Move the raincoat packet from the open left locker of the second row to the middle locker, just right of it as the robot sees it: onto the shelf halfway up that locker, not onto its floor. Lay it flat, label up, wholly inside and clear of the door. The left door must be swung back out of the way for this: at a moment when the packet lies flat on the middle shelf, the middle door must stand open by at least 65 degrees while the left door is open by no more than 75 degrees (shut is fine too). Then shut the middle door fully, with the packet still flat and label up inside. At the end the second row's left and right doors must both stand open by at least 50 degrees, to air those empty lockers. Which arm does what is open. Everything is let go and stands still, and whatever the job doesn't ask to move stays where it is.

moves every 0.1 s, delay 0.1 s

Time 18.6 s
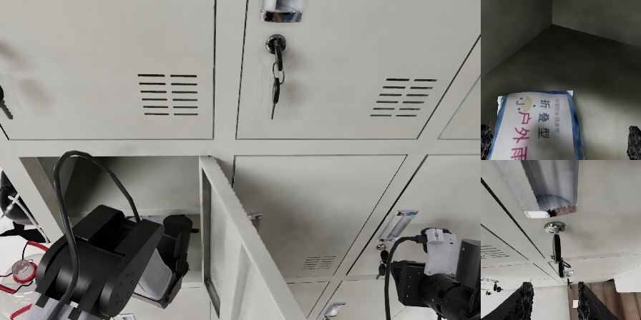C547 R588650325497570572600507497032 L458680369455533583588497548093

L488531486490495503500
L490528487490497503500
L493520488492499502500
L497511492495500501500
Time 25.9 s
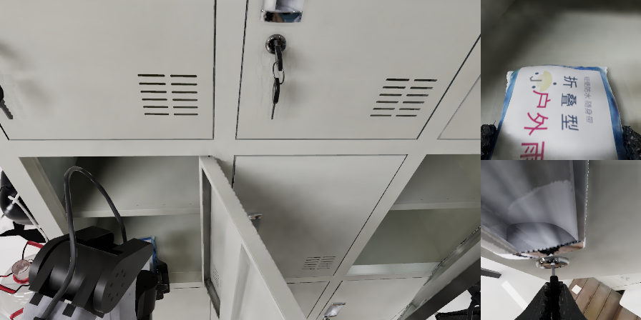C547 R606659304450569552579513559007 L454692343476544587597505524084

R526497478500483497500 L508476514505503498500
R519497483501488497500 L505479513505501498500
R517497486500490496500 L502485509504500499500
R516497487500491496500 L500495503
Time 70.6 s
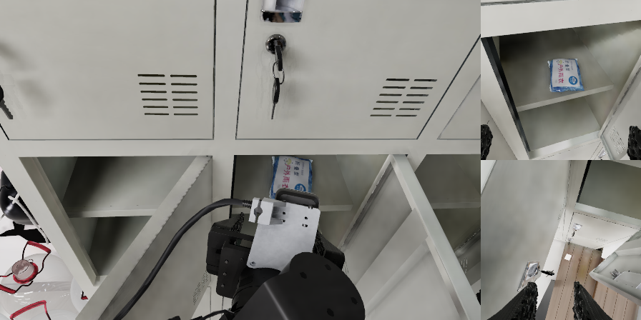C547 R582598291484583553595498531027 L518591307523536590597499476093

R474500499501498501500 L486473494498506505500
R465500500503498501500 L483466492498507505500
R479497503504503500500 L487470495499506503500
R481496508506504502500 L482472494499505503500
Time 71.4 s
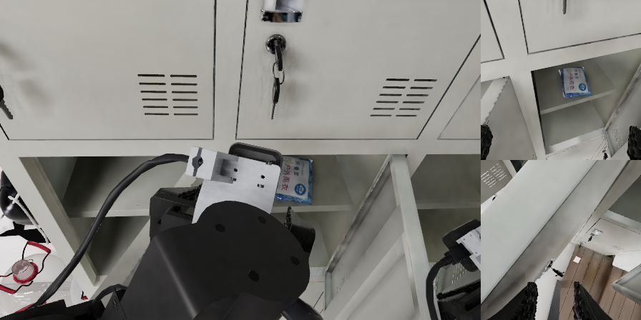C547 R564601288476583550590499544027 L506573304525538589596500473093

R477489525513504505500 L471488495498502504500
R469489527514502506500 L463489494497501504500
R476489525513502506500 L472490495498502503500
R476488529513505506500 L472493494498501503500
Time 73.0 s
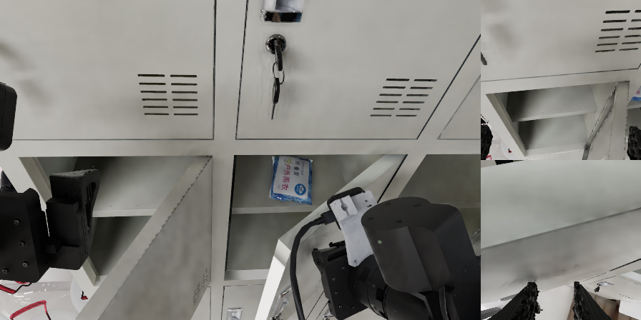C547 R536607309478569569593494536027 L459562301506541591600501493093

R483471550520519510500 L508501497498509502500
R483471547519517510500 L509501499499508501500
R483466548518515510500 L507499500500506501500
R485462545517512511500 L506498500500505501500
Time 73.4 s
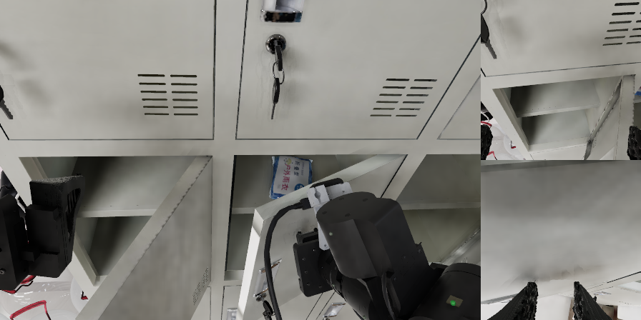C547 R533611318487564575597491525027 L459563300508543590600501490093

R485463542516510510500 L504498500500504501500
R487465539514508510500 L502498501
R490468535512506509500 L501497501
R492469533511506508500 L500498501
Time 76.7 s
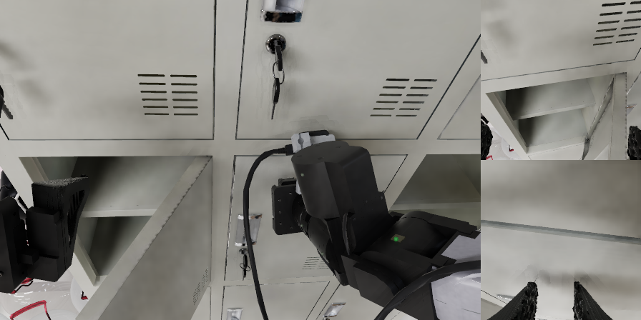C547 R527601334488553584599497515027 L460562299512543589599502486093

R510491466496502499500
R513504468493502496500
R513509468492502495500
R513508469492502495500
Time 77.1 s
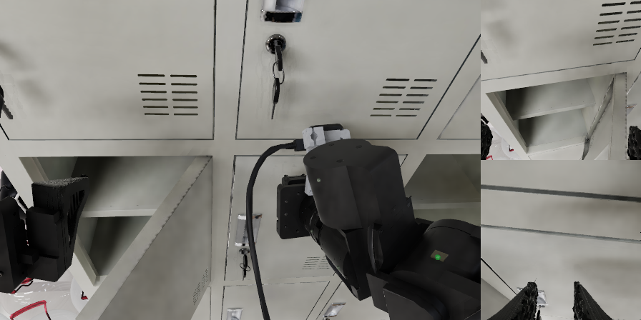C547 R526593328486550585599500516027 L460562299512543589599502486093

R513508472493502496500
R513509475493502496500
R513508477494502496500
R512508477494502496500
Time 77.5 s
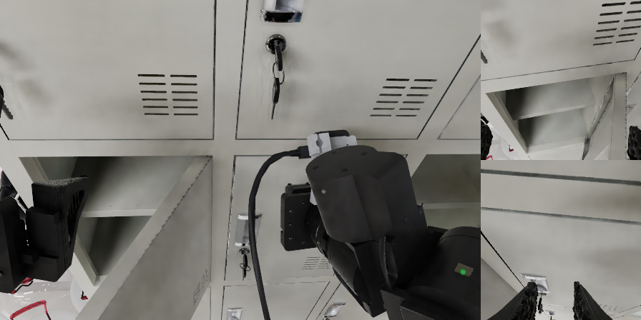C547 R527592323487552584599500516027 L460562299512543589599502486093

R511507477495502496500
R511506479495502496500
R512506482495502496500
R512507485496502496500
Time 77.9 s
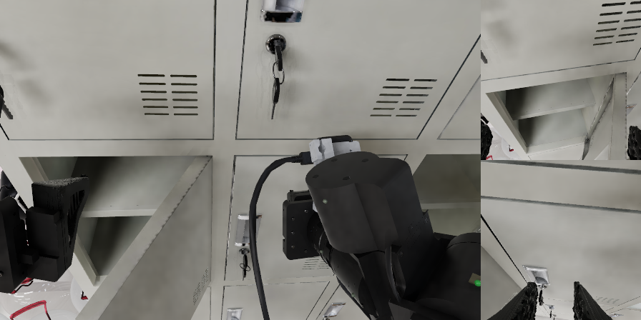C547 R527592320487554583599499516027 L460562299512543589599502486093

R510506487496501497500
R509505488497501497500
R509505488497501497500
R509505488497501498500
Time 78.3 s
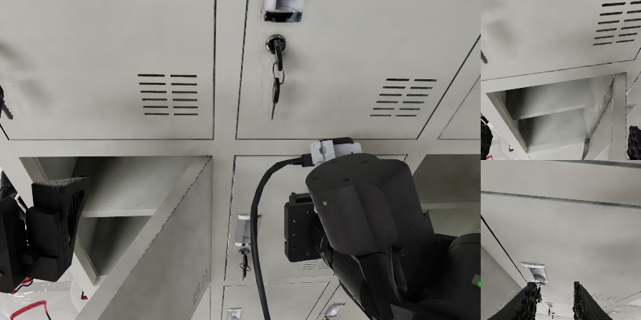C547 R528592320488555583599499515027 L460562299512543589599502486093

R508505489497501498500
R507508492497501497500
R505511495497501497500
R503510497498500497500
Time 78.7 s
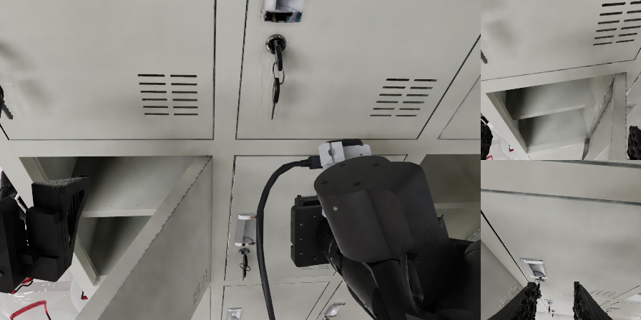C547 R529591317489555583599499515027 L460562299512543589599502486093

R502508498
R501505499
hold
hold
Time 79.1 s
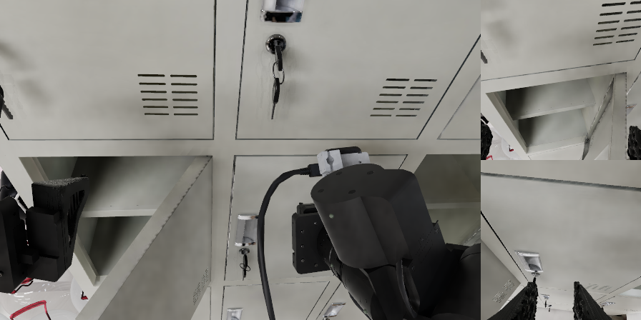C547 R530593317490557582599497514027 L460562299512543589599502486093

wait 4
R499499501
R499498501
R499498501
R499498501
R499498501
R499498501
R499499501
R499499501
R499498501
R499499501
hold
hold
hold
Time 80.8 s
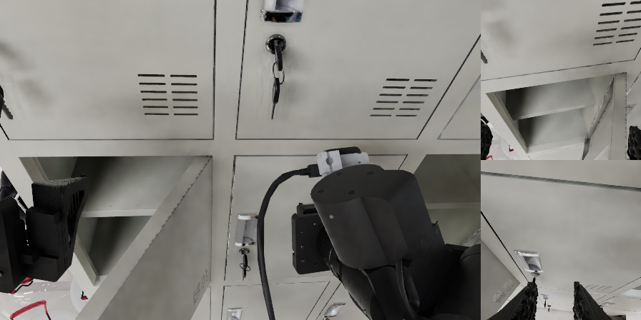C547 R530593317490557582599497515027 L460562299512543589599502486093

hold
hold
hold
hold
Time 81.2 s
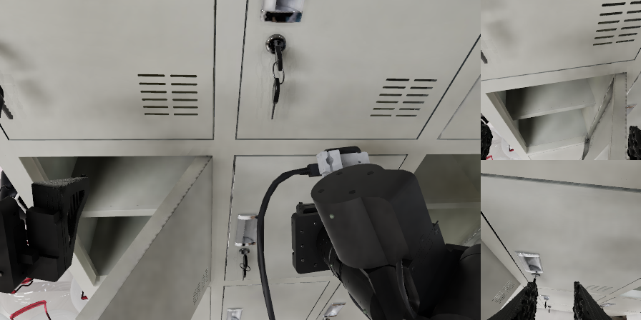C547 R530593317490557582599497515027 L460562299512543589599502486093

done
